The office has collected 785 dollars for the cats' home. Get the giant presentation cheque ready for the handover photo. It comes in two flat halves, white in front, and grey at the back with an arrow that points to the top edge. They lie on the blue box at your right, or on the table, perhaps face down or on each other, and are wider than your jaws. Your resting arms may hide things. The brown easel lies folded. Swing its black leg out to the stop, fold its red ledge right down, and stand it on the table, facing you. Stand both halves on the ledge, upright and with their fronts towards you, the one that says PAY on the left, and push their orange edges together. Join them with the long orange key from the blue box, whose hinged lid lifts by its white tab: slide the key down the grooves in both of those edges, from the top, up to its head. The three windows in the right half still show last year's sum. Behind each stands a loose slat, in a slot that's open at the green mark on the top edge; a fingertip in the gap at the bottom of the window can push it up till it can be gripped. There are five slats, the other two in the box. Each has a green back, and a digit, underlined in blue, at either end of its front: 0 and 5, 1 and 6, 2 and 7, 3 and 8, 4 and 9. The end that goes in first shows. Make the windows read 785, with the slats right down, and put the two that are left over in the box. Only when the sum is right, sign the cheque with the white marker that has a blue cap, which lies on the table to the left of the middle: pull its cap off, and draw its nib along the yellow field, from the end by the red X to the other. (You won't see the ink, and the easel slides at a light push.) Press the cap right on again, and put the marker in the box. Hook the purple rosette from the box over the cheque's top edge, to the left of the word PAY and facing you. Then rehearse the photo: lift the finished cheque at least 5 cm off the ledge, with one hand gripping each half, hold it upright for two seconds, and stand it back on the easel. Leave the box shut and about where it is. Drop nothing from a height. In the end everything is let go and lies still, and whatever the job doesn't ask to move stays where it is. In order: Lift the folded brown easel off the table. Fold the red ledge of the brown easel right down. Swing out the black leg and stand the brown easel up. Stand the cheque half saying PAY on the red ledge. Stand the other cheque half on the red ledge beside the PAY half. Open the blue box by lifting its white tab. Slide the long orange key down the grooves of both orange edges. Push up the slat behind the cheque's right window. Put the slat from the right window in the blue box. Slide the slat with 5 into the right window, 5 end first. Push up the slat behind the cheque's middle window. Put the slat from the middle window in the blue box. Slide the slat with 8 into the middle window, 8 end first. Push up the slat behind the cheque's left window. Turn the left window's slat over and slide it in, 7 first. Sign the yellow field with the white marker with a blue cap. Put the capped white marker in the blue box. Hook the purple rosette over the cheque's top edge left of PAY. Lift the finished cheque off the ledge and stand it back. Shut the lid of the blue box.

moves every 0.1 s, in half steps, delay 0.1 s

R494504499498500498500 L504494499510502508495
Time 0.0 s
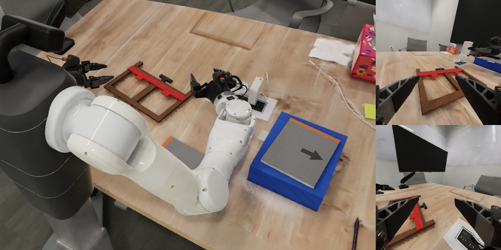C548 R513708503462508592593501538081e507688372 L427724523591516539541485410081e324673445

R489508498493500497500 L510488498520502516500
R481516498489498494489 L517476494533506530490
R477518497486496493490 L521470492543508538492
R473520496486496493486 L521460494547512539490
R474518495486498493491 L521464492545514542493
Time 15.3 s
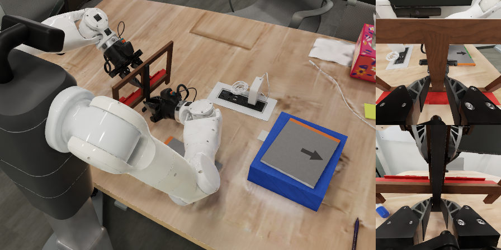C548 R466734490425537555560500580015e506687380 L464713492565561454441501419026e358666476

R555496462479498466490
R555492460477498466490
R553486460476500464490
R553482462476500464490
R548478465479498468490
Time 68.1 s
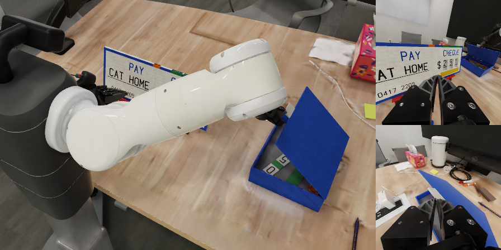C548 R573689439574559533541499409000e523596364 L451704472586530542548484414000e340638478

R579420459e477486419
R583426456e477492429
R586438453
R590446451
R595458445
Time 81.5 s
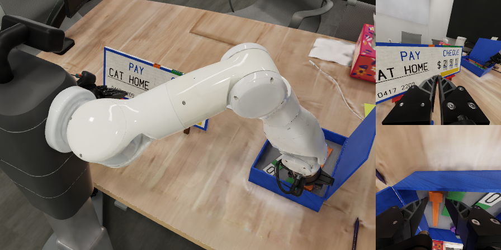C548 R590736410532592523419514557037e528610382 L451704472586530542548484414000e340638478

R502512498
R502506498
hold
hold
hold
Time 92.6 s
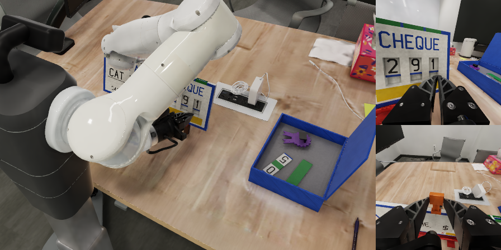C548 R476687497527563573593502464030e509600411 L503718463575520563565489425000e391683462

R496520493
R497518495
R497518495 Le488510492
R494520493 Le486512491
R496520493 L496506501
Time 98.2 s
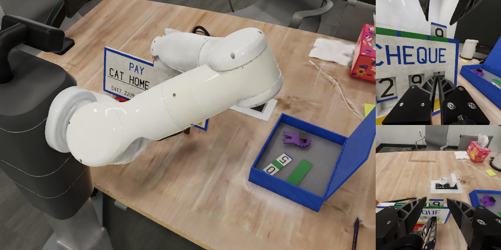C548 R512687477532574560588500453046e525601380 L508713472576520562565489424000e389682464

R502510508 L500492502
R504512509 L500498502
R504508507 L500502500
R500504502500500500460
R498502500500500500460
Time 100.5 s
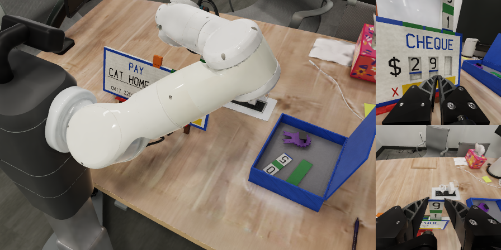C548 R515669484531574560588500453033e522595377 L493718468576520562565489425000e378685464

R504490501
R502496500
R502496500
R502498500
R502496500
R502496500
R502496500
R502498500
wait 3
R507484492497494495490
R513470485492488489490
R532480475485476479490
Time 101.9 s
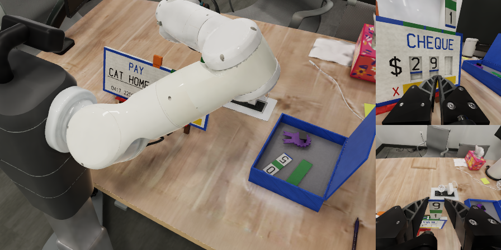C548 R517665482532575558592492460033e522595374 L493718468576520562565489425000e377685464

R550498465480464472490
R557510458475460470490
R557510458475460470490
R557512459475458470490
R557516459476458472490
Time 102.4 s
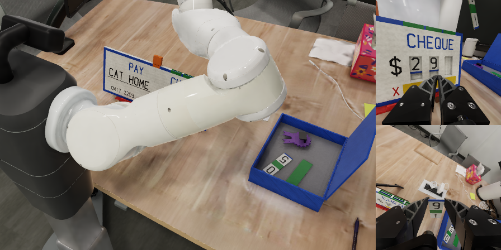C548 R529667473532578554593463500033e523596366 L493718468576520562565489425000e377685464

R559522459476458472490e491490465
R559526459476458472490e478466474
R567524457475458470490
R565526458475458470490
R565534458475456470490
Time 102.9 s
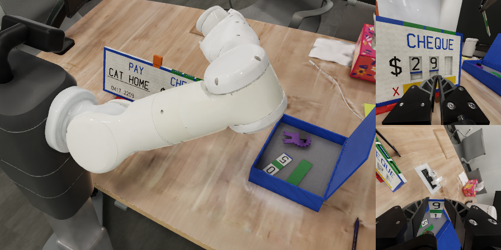C548 R543674464531581550571446545033e521594360 L493718468576520562565489425000e377685464

R565538458474456473490
R566542455472456475490
R567542457474456475490
R569544457474456475490
R568548455472454475490
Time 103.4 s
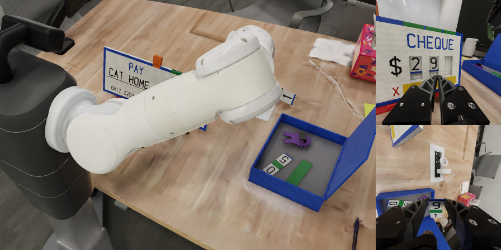C548 R559684455530584545529447580033e519590362 L493718468576520562565489425000e377685464

R568554455472454475490
R569556457475454477490
R569562457473454477490
R571566457473454477490
R569574457473452479490
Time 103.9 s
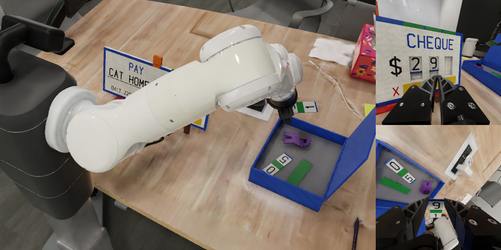C548 R576697445530587539478467592033e521593369 L493718468576520562565489425000e377685464

R571578457474452481490e527548533
R571580457472452481490e530556535
R571582457474452483490
R567588457476456485490
R562596456479462486490
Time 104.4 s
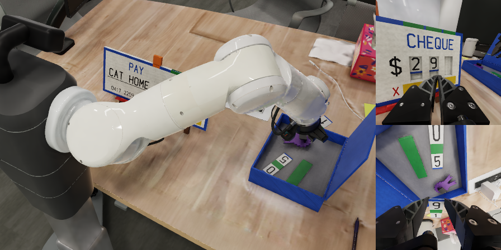C548 R593716437530590533435493576033e527606378 L493718468576520562565489425000e377685464

R542596469486480493490
R524594477493494497490
R508570490
R502552489
R500530498
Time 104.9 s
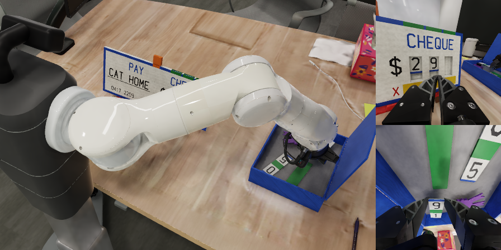C548 R600734432530590531428500570033e530620385 L493718468576520562565489425000e377685464

R498520498
R500508500
hold
hold
hold
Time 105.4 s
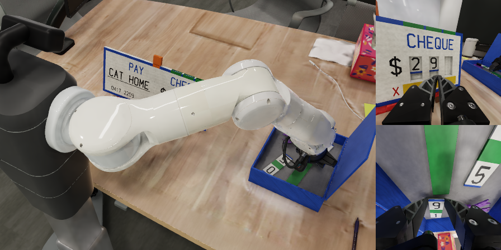C548 R599737432530590531428500570033e530623386 L493718468576520562565489425000e377685464

hold
R500500502500500500514
R500500502500500500510
R500500500500500500508
hold
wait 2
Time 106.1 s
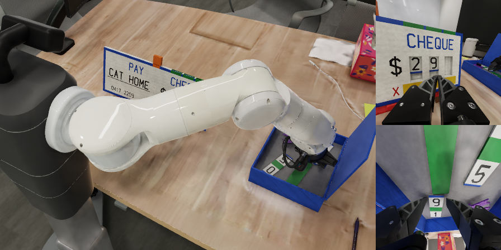C548 R600737432530590531428500570042e530621385 L493718468576520562565489425000e377685464

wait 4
R496480501
R495458503
R465436499496504503500
R434428489495506507500
R398452480494506511500
R379480470492508512500
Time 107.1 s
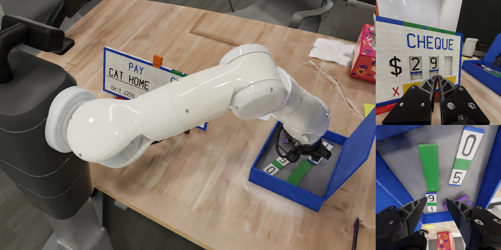C548 R587725429527593525431500572042e528608381 L493718468576520562565489425000e377685464

R375496467490508512500
R386494473492508510500
R416496481493506508500
R442498486495504505500
R474496493
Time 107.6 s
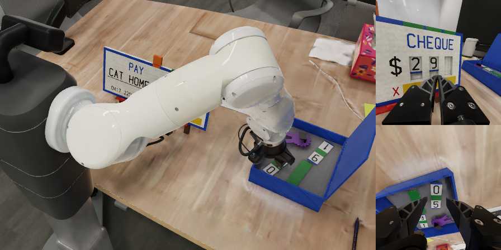C548 R562725422520596517436500577042e524598375 L493718468576520562565489425000e377685464

R491498498e500500490
Re502502491
hold
hold
hold
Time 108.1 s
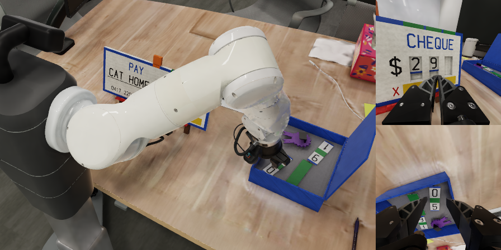C548 R561725422520596517436500577042e524598375 L493718468576520562565489425000e377685464

R509520504
R515536505
R515540501
R513534501
R511528502
R506520501
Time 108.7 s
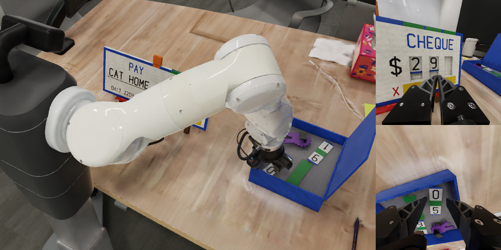C548 R564733423520597517436500577042e527603378 L493718468576520562565489425000e377685464

R504516499
R502516502
R502516500
R500516500
R502516500
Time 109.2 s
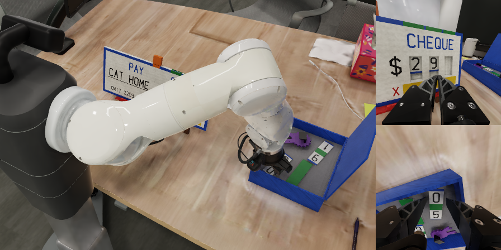C548 R565736423520596517436500577042e527606379 L493718468576520562565489425000e377685464

R500512500
R500506498
hold
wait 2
R502504500
R502506500
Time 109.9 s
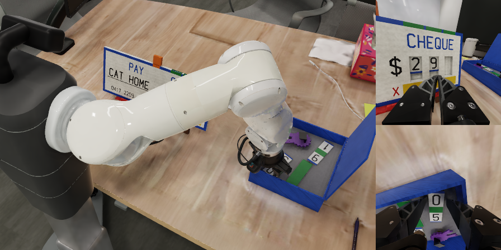C548 R565738423520597517436500577042e528608379 L493718468576520562565489425000e377685464

R500504500500498500460
R500502502500498500460
R502502500500500500468
R502500500500500500468
R500500500500500500468
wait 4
R502482498
R504462497
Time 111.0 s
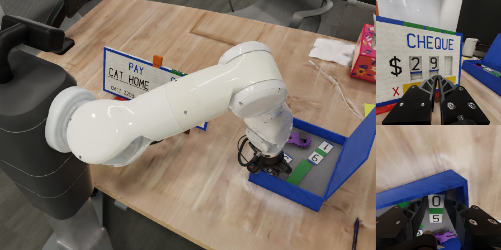C548 R565738423520597517436500576033e527606378 L493718468576520562565489425000e377685464

R506432501
R509410502502502500490
R498398521510520500490
R485396534519536502490
R469406545526544505490e474456442
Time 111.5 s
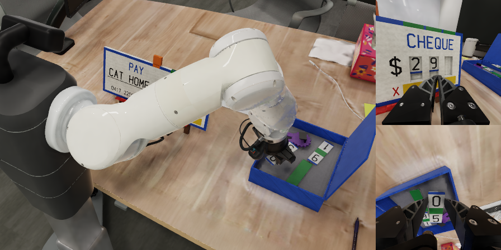C548 R563718425520596519447494585033e523595371 L493718468576520562565489425000e377685464

R467416550527550504490
R460424553530550508490
R462424551530548508490
R461430549529546510490
R459434549531546512490
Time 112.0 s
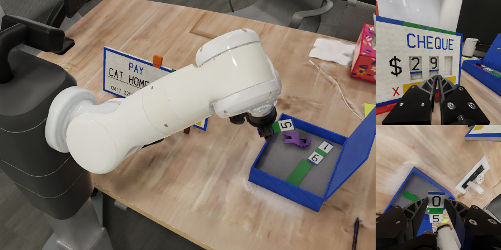C548 R555699436526591532492469595033e518589360 L493718468576520562565489425000e377685464

R459438549532546514490
R459442549532546516490
R460446551532544516490e513530465
R457448550532544518490e520540469
R455452550533544522490
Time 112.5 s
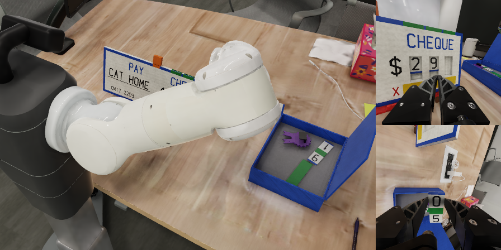C548 R546685448532584543537447576033e519594352 L493718468576520562565489425000e377685464

R458454552535542521490
R457460550534540524490
R455464546534540526490
R456466546534538526490
R455470546534538526490e517526523
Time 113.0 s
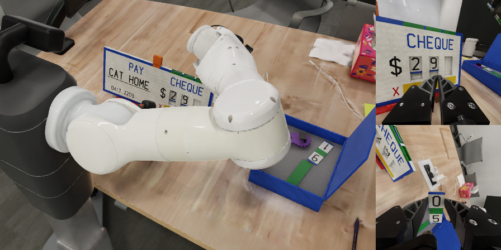C548 R536673460535575556572440535033e525605351 L493718468576520562565489425000e377685464

R456474546532538528490e509502533
R458476545532536528490
R460480545532534528490
R458486544532534528490
R458488544533532530490e498476547
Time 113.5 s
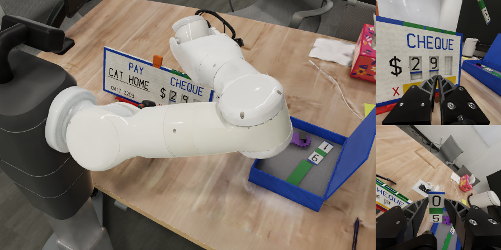C548 R527666472538565566590459488033e527606359 L493718468576520562565489425000e377685464

R458492544533532532490
R462492543533530530490
R458494544533528532490
R461512531526522527490
R467528519519516521490
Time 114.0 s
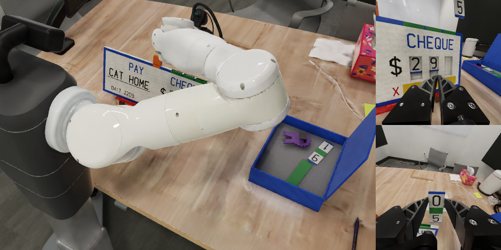C548 R518664483540554574589494456033e527604369 L493718468576520562565489425000e377685464

R478536505508508511490
R487532497
R495518495
R498506498
hold
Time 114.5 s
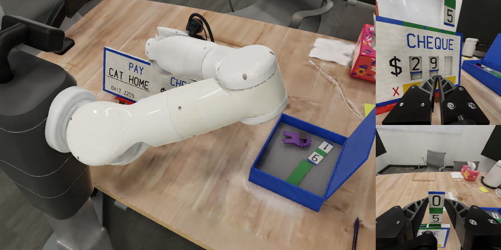C548 R515670483540553574588500452033e528606374 L493718468576520562565489425000e377685464

hold
R498504500
R496506501
R496512499
R493514497
R495512497
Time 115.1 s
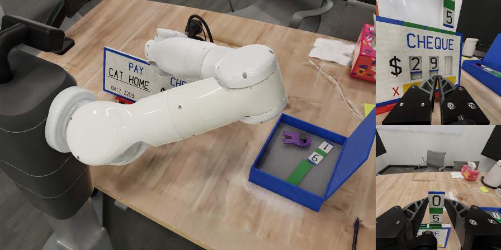C548 R514671483541553574588500452033e528606375 L493718468576520562565489425000e377685464

R495512497
R495512497
R495512497
R498512498
R497514496
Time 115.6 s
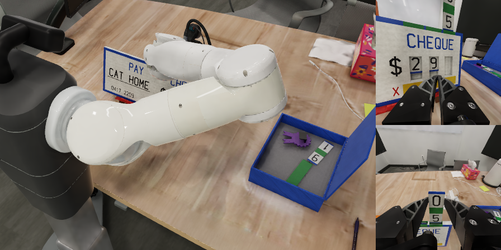C548 R514674482541553574588500452033e528607376 L493718468576520562565489425000e377685464

R497510496
R497512496
R497512496
R497512496
R498506498
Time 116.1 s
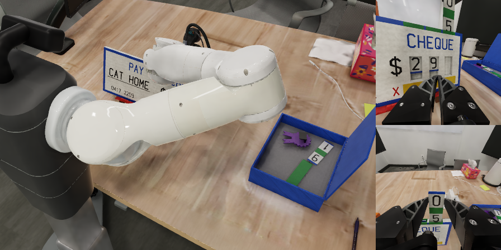C548 R513676481540553574588500452033e528607377 L493718468576520562565489425000e377685464

hold
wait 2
R497512496
R494524493
R491546488
R490558484
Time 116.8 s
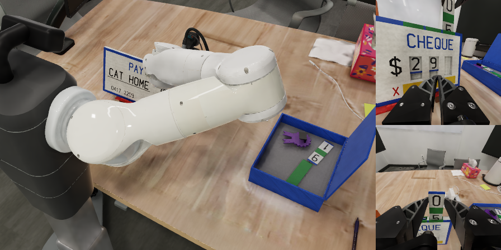C548 R513680480541552575588500452033e529609378 L493718468576520562565489425000e377685464

R490562482
R490558484
R493542487
R496532489
R499514496
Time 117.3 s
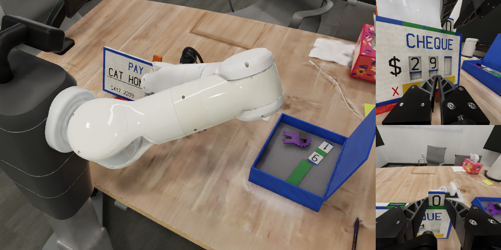C548 R511692477540553575588500452033e529613382 L493718468576520562565489425000e377685464

R500506498
hold
hold
R500502500500500500514
R500502500500500500513
R500502500500500500511
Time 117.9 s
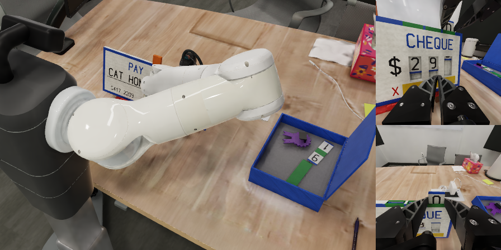C548 R511693477540553575588500452044e529613383 L493718468576520562565489425000e377685464

hold
hold
hold
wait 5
R483470489493500504500
R467440480487500507500
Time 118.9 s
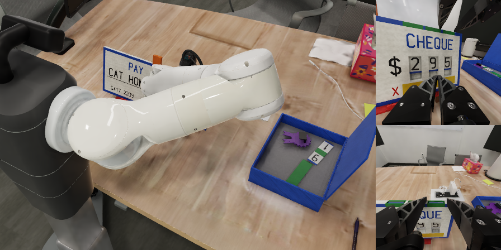C548 R510692475540556572588499452045e529611383 L493718468576520562565489425000e377685464

R453432502480498512500
R448442527473500516500
R460454535482498512500
R473466526491498506500
R490484510
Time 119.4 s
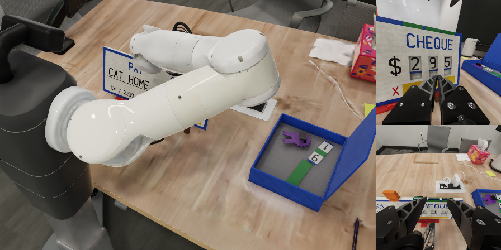C548 R499682477532574559588500452045e526604384 L493718468576520562565489425000e377685464

R498488509
R501494504
R500496502
R500496502
R500496502
R500496502
R500496502
R500496502
R500496502
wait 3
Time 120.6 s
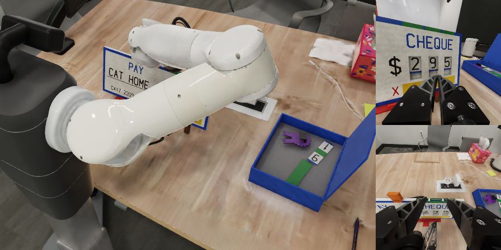C548 R499681478532574560588500453045e525603385 L493718468576520562565489425000e377685464

hold
R500502502 L504504511
R500504502 L508508521
R501510506 L513510534
R504514509 L516510539
R506516509 L515500532
